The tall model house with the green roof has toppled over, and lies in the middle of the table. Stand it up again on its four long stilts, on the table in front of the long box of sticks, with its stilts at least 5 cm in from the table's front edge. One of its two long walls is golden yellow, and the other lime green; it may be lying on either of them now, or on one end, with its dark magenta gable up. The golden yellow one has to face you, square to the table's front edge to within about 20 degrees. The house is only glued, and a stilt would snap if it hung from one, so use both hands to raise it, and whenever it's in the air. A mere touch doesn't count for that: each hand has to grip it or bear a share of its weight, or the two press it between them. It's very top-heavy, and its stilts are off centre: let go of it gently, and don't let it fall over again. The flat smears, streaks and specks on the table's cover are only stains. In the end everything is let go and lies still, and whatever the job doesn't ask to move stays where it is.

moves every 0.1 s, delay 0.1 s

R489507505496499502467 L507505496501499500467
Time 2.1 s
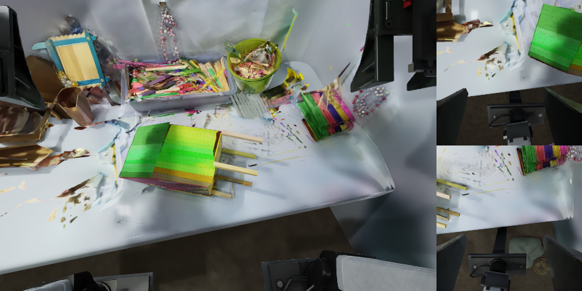C563 R564563309489585552599508507087 L429567300498591541600498509087

R478514511492498504467 L514511492503499501467
R463524518487497506482 L524516485506498501482
R454528523485498507500 L529516479510496502500
R449528523485499506500 L532519476513496500500
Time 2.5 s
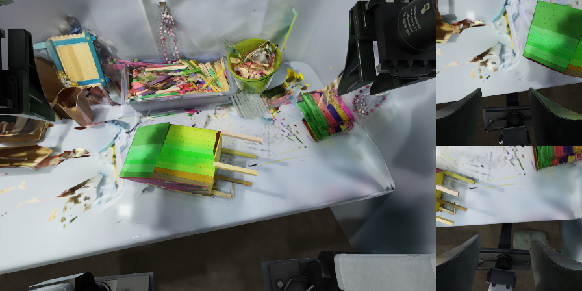C563 R554572314483592537598514512054 L437574298499590544600498506054

R447528522486501506500 L531523476513495499500
R447529521487503505500 L532528475512496496500
R447530520487505505500 L532531475512497495500
R446532518487506504500 L533535475513498492500
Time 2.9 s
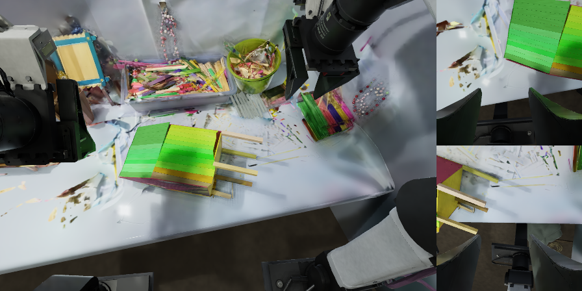C563 R537585321480596518598518510054 L450585289503583556600494503054

R445534517487507504500 L533537474513500490500
R445534516488508504500 L533541476512501488500
R445534516489509503500 L532543478511502487500
R453527513492509503500 L525537485509500489500
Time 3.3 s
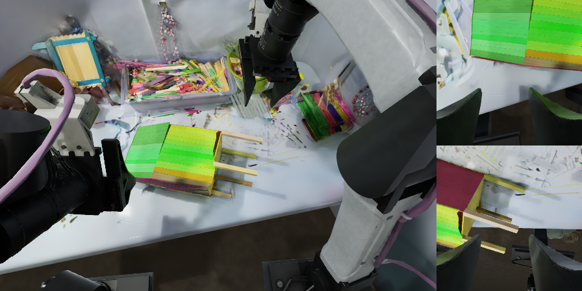C563 R520599326481598503598519503054 L463599280518572567598483492054

R460520510495508503500 L518529491507498491500
R475507507498507504500 L507514498505496494500
R485499505501505504500 L500504500503495497500
R491495505502503503500 L498496503503496498500
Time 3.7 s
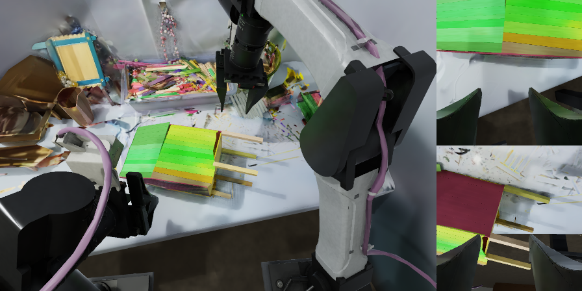C563 R512606327481598498598519496054 L468607277523568570597477491054

R493495505502502503500 L499496503503497499500
R493495505502501503500 L499496503503498499500
R494496504502501503500 L498496502503498499500
R495498503 L498497501
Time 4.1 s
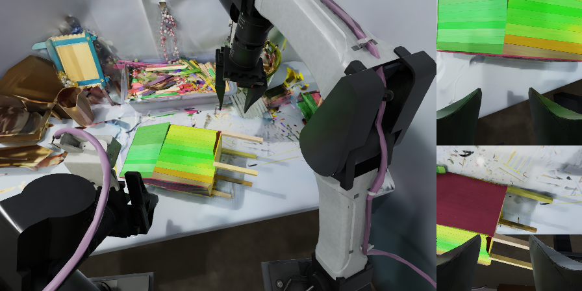C563 R511605328479598500598521495054 L468607278522566571597476492054

R496499502
R497499501
R498500501
hold
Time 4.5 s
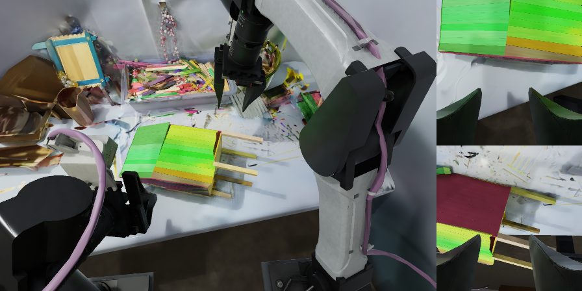C563 R510604328478598501597522494054 L467606278522566572597476493054

hold
hold
hold
R492509503498502499500 L507511496503501497500
R482517507496504498500 L514522492507502494500
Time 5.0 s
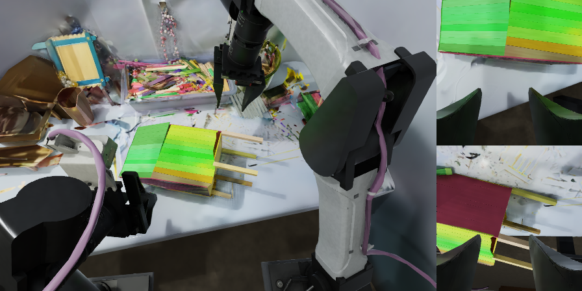C563 R510604329478597501597522494054 L469607278524564573596475491054

R475525510495506499500 L518532491508502492500
R474528508494507499500 L518534495508500492500
R483519505496507499500 L511524499505497494500
R480516499495506500500 L506518506504494495500
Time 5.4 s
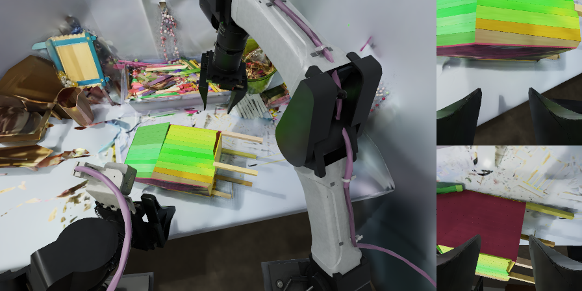C563 R501614332479598497597521489054 L477618274534555576593467481054

R475516494494504501500 L506513513505492495500
R477516492494503501500 L504513511503494497500
R479523489491504500500 L501517509501495500500
R483526488489505500500 L501514511502495499500
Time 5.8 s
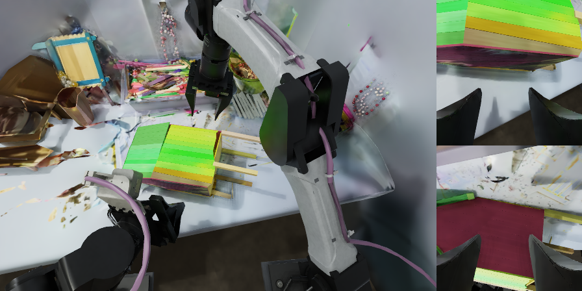C563 R494620331478597493597521485054 L480620278534547582591461484054

R488520485491505500500 L500511515501496500500
R492511480494503500500 L498509517499497502500
R496502478497502500500 L498507516498499504500
R498490480 L501506511497502504500
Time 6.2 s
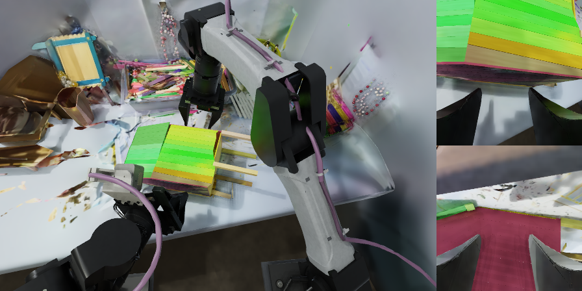C563 R490631325480596483597517480054 L480622284530543585590459489054

R496478483500501503500 L502501508499503503500
R495476483499500504500 L503494508501502501500
R495481484498500503500 L502492507
R493484480495499503500 L501490508502499500500
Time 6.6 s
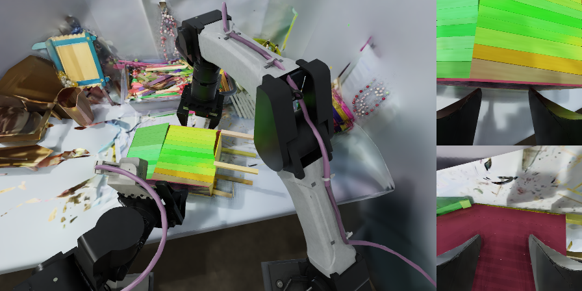C563 R490629324478597485596518480054 L480623286531545584591460488054

R492483477494499504500 L500487509503498499500
R490483475493499504500 L499485510504497499500
R490483473492499504500 L498484510504497499500
R488482471491498505500 L498482511505496498500
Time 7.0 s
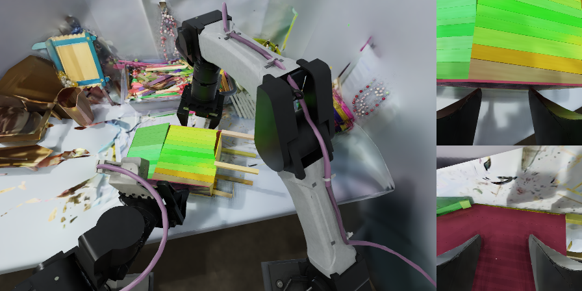C563 R490629323479597485596518480054 L481623286531545584591460487054

R487481468490498505500 L498481512505496498500
R486481466489498506500 L497479513506495498500
R485481465488498506500 L497479513506495497500
R485481465488499506500 L496479513506494497500
R485481465488499506500 L496480513505494498500
R485481465488499506500 L496481513505494498500
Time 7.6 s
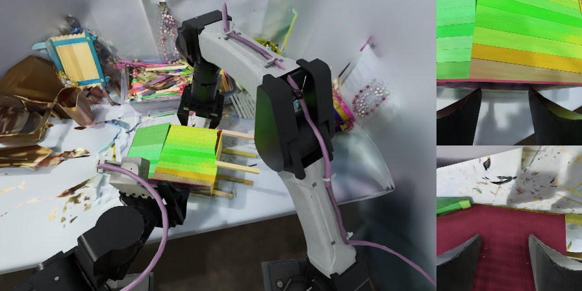C563 R490629323479597485596518481054 L481623286532545584591460486054

R485481465488499506500 L496480513505494498500
R485481465488499506500 L496480513505494498500
R485481465488499506500 L496480513505494498500
R485481465488499506500 L496480513505494498500
R484481465488499506500 L496480513505494498500
R482476465488496510500 L497470512504493500500
R480470464488494513500 L498460510503492502500
R476456467490495521500 L495444513506493508500
R472442473494497527500 L491434518510493513500
R471434477496498532500 L489434520513495516500
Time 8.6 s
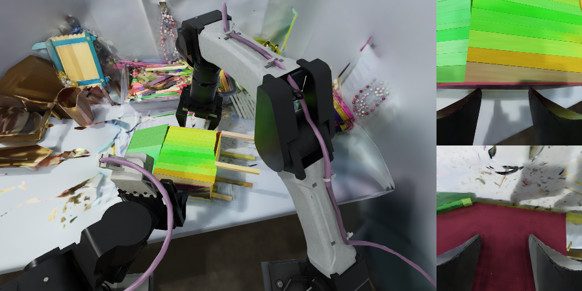C563 R488626322471594482595525481054 L480617285526552582595471488054

R471432478497498535500 L488439520513498519500
R470437476497498536500 L488447517512500521500
R471441474496497535500 L488452515511501523500
R473442473495497535500 L488455514511502524500
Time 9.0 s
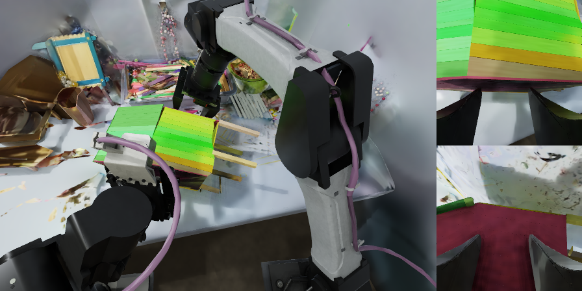C563 R483614325447584492584551482054 L476606287516550585599493486054

R474442473495497535500 L488455514511502524500
R476442472496496535500 L489458513511503524500
R477442472497495535500 L489460512510503524500
R479444471497494534500 L489463512510504525500
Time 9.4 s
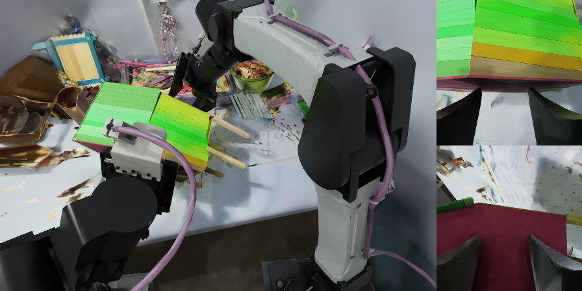C563 R478606327426567499566573483054 L473598290507547588597519483054

R480445469497493534500 L489465511510504525500
R482449468497492533500 L490468511510505525500
R485452467497491532500 L491469511510506525500
R487456466496490531500 L492472511510506525500
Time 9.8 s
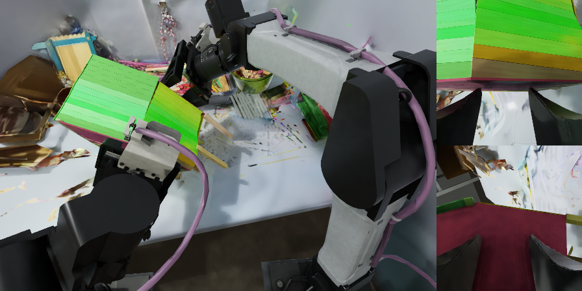C563 R472599330410543508543590491054 L468593292499540592588544482054

R489461464496489529500 L492476510509507526500
R490467462496488527500 L491483508509507527500
R491472460496486526500 L489491507508507529500
R491477459496485524500 L487496507508506530500
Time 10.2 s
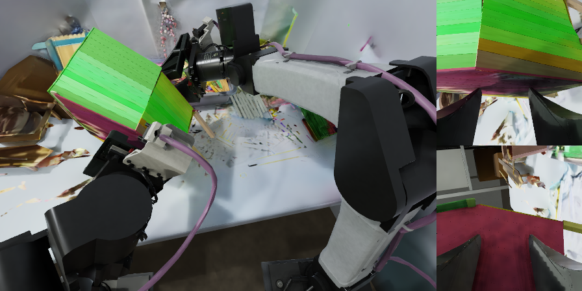C563 R469595334402515516516599502054 L466589294496529595575564483054

R491484459496484521500 L488498507508506530500
R490497459494483516500 L492500507506507528500
R489512461491483510500 L495501506504507525500
R488518463490484507500 L498503506503508522500
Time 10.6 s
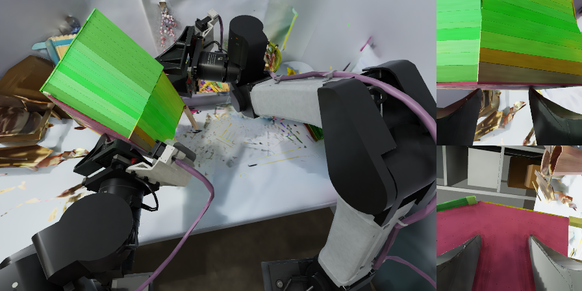C563 R467589334402489517491599513054 L461589296491518598558581490054

R487515464492484505500 L500500506502507518500
R487514465494484504500 L501499506503507516500
R486514466495485504500 L503498507503508514500
R486514465496485502500 L504499506503508511500
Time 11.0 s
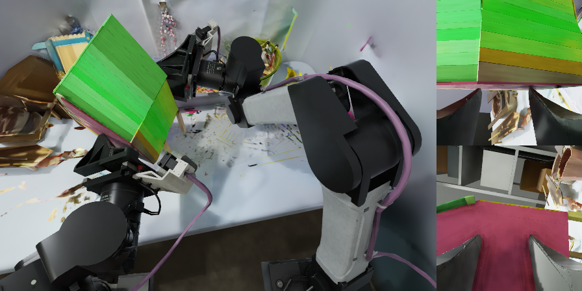C563 R466590334404478517481597515054 L459591296490513599544590493054

R487513465494485499500 L506497506501507508500
R489510465495484498500 L509495505501507504500
R490508464497484497500 L509494505501506501500
R490508464497484497500 L509495505501506500500
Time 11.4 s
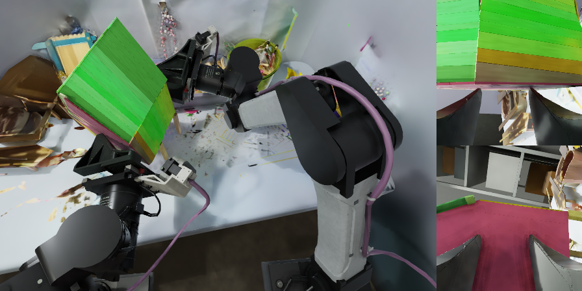C563 R466591335405476519478597513054 L458592297490511599538592493054

R490508464497484496500 L509496504500506500500
R490508464497484496500 L509496504500506500500
R490508464498484496500 L509496504500506499500
R490508464497484496500 L509496504500506499500
R490519464495484496500 L509504504498506499500
R490528464494484495500 L509511504496506499500
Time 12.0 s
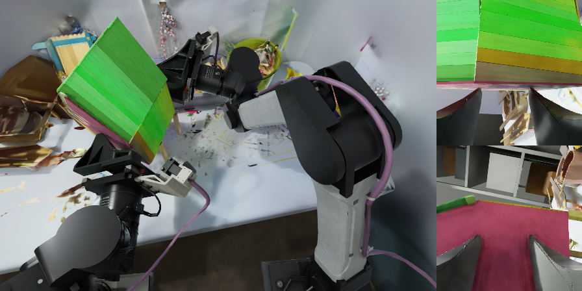C563 R466592335405476519478597513054 L458592297491511599537593493054

R490528464493484495500 L509512505496506499500
R490529464493484495500 L509513505496506498500
R491526464495484496500 L510512505496506497500
R491525463495484496500 L510511505496506496500
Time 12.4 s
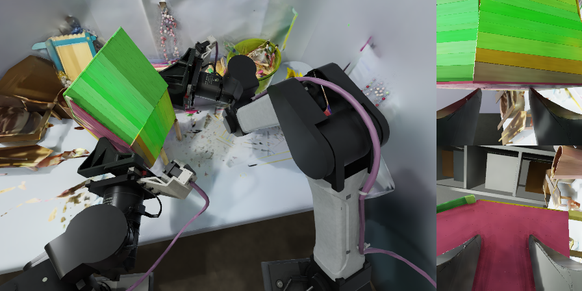C563 R465598335404478519479597508054 L457596296491515598536593490054

R491524463496484496500 L511511504497506497500
R491523463496484496500 L511510504498506497500
R491526463495484495500 L511512504498506498500
R491527464494484494500 L511512504498506498500
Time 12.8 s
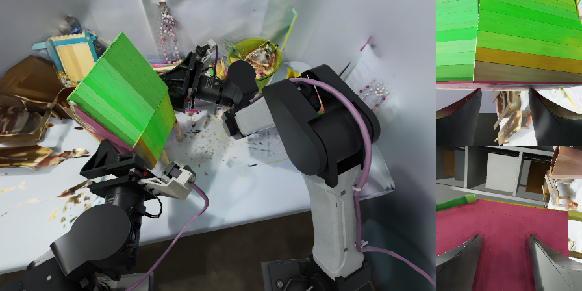C563 R465599335405476519477597509054 L457598297490515598538592490054

R491529464495484494500 L511513504497506498500
R491530463495484494500 L511514504497506499500
R491530464495484494500 L511513504497507499500
R491527464495484494500 L511511504497507499500
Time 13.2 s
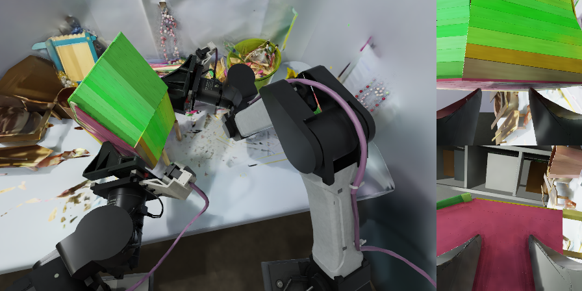C563 R465601335405476519478597508053 L457600297490514598538592491054

R491524463495484494500 L512508503497507499500
R491523464495484494500 L512508503497507499500
R491523464495484494500 L512508504497507499500
R491522464495484494500 L512508504497507499500
R491522464495484494500 L512507503497507499500
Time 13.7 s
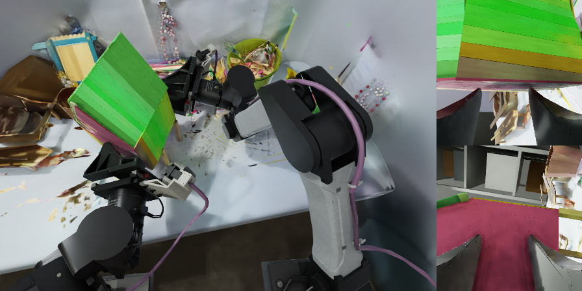C563 R465602334405476519478597508053 L457600297489514598538592491054

R491522464496484494500 L512507503497507499500
R491522464495484494500 L512507504497507499500
R493517472496488496500 L509505503498506499500
R495512480498491497500 L507504502498504499500
R496509485498494498500 L505503501499503499500
R497505491499496498500 L503501501499502499500
R498503495499498499500 L501501501500501500500
R499501498500500500500 L500500500500500500500
R499501500 L500501499
R500501501 L499501498
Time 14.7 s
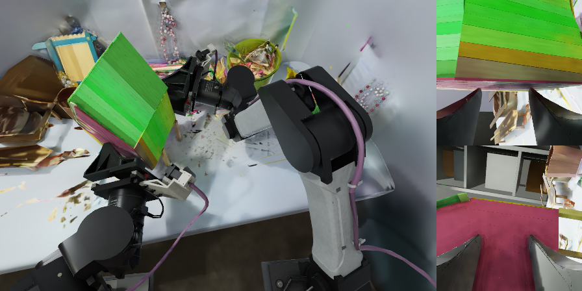C563 R465602334405476519477597508053 L457601297489514598538592491054

R501500505 L498501494
R502500508 L497501491
R505498516 L495499485
R508496522 L492497481
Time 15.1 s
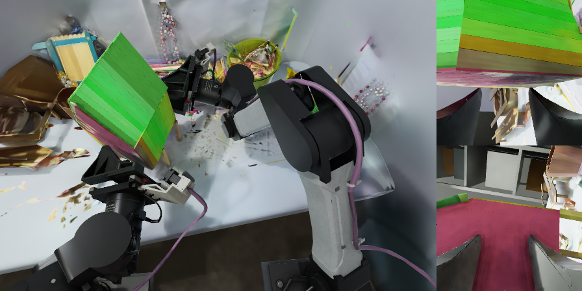C563 R465601335404476517477597508053 L456601294491515598536593489054

R514492522498504500500 L482491487499494493500
R521488520498508500500 L472486494499489486500
R525481515498512501500 L464473498499484476500
R527472510499515501500 L462460499501483467500
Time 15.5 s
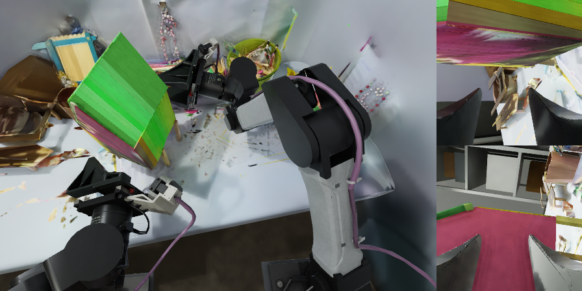C563 R468602340405478521479598505053 L447600289480521596541591489054

R528463506501517502500 L468457497503484462500
R528458505503517503500 L475460496504486460500
R528467504503517502500 L482465497504487461500
R528476503502517501500 L486469499503486461500
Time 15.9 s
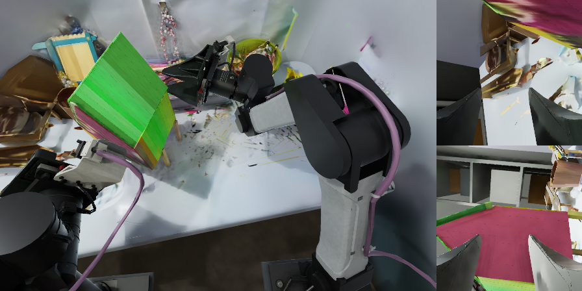C563 R475594339408478532478597505053 L432588287464529589569572504054

R528485501501517500500 L491476503501486462500
R527488499501517500500 L494480507500486463500
R526491498500516499500 L496485511500486463500
R525494497499516499500 L497488515500486463500
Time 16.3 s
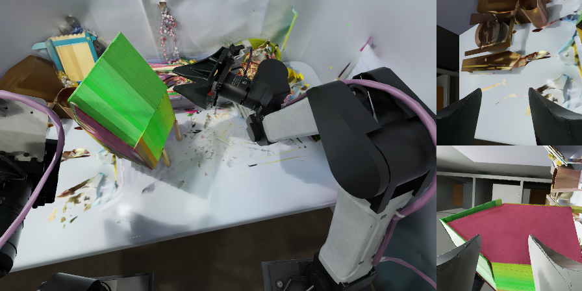C563 R481593336412480543480598504053 L424582286457546578586546521054

R524496496499515499500 L499494518499486463500
R523499495499514498500 L500496522499486463500
R520501493498513498500 L502500525498486463500
R518502492498513498500 L503502527498486463500
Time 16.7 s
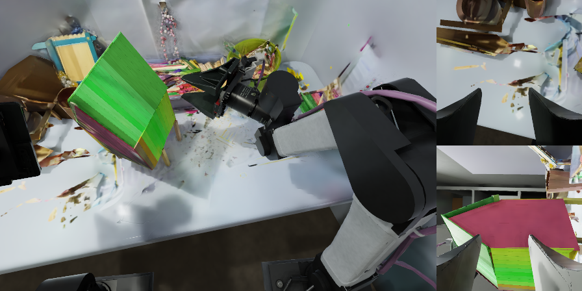C563 R486595332416485552482598500053 L420583291461566564591518538054

R515503490498512498500 L505505528498487463500
R511504489498511498500 L506507529498487463500
R508504487498509497500 L510507530498488463500
R504504485498508497500 L513507532498488463500
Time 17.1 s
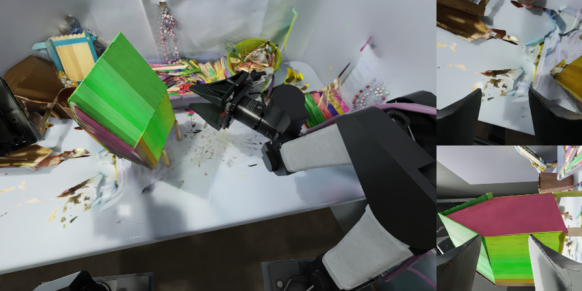C563 R489599328420490559484599495053 L419590299477583551584491553054

R501502484498507498500 L517509532497489462500
R499502483498506498500 L520509532496489462500
R497503483498506498500 L523508532496490462500
R497502483498505498500 L525507533495490462500
